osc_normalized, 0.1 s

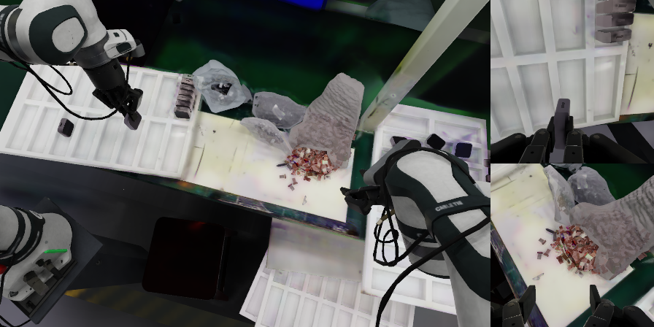R 557 -189 160, 12 53 -84, 97 -25 -2, 66. L 385 380 138, -18 -27 -95, 38 -90 19, 16. Camera 245 -95 853, 27 20 -94, 58 -81 0

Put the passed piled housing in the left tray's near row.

[0.022, -0.100, -0.013, -0.016, 0.002, -0.060, -0.47, -0.066, 0.148, -0.027, 0.067, 0.022, 0.027, 0.99]
